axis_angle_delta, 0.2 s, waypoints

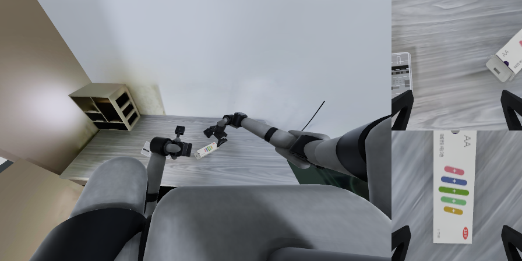R 517 -57 69, -17 28 -94, 85 53 0, 89. L 426 142 123, 55 -13 -82, -22 -97 0, 89. Base. Camera 65 58 637, 70 0 -72, -1 -100 -1

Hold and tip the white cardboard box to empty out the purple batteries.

right position: 0.0 -0.2 -0.1; rotation: -0.51 0.58 -0.63 0.3; gripper: 8.8
left position: 0.0 0.0 0.0; rotation: -0.58 -0.77 -0.26 0.1; gripper: 9.0
